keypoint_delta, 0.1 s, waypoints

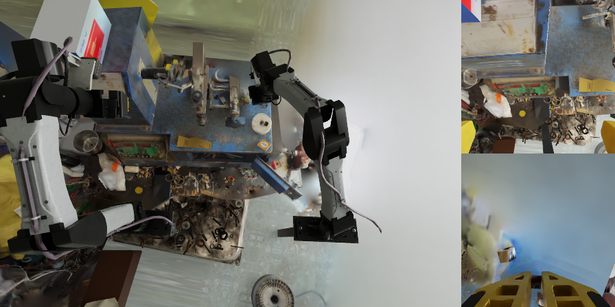R 115 855 515, -11 96 26, 97 5 23, 6. L -323 558 324, 5 88 47, 100 -2 -6, 94. Camera 1132, 1 95 32, 100 -1 0

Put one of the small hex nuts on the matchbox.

R500470494504500503496500501 L500500500
